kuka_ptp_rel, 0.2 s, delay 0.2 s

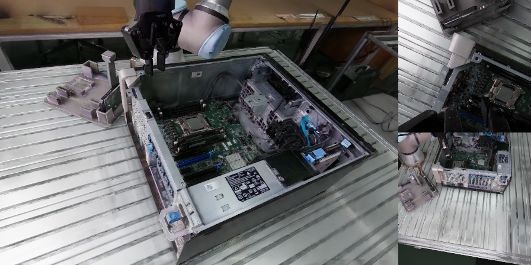R joints 37 -121 129 -105 -84 -77, 315 -142 221, 15 -3 -99, -43 90 -9, 32. Camera 717 -271 494, -55 39 -74, 42 90 16

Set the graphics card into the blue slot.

PTP_REL {A1 -10.03, A2 -5.72, A3 2.20, A4 2.57, A5 1.72, A6 7.43}
GRIP(32.1)
